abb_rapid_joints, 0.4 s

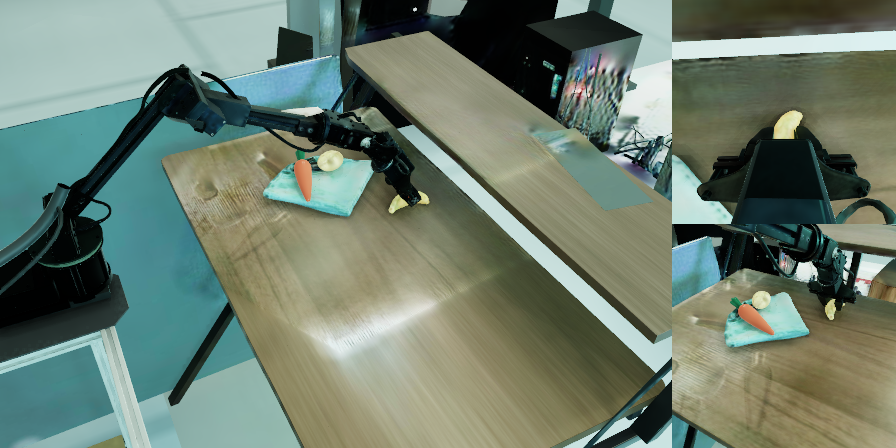R joints -2 48 -24 2 32 -3, 534 -21 19, 55 -2 -84, -2 -100 1, 22. Camera 60 -797 692, 31 71 -63, 92 -40 0
MoveAbsJ [-2.4,48.5,-24.3,1.7,32.3,-3.0], vmax, fine, tool0;
g_MoveTo 21.6;

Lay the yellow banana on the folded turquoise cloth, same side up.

MoveAbsJ [-1.7,43.9,-24.1,0.3,37.1,-1.6], vmax, fine, tool0;
g_MoveTo 0.0;
